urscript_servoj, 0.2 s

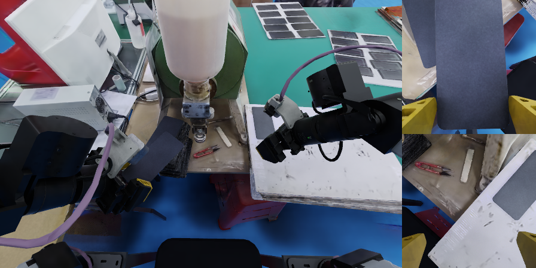R joints 17 78 63 -48 -13 -21, 300 -180 169, 36 35 -87, 66 -75 -3, 90. L joints -37 53 51 -54 3 2, 188 158 190, 42 -38 -83, -65 -76 2, 71. Camera 58 5 561, 54 2 -84, 2 -100 -1
servoj([0.2921, 1.3658, 1.1044, -0.8356, -0.2345, -0.3688]) # right
rq_move(11) # right
servoj([-0.6534, 0.9252, 0.8934, -0.9412, 0.0446, 0.0390]) # left
rq_move(64) # left

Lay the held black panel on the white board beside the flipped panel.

servoj([0.3424, 1.2943, 1.0818, -0.8722, -0.3399, -0.5405]) # right
rq_move(9) # right
servoj([-0.7217, 0.9867, 0.8735, -0.8576, 0.1469, 0.1941]) # left
rq_move(82) # left
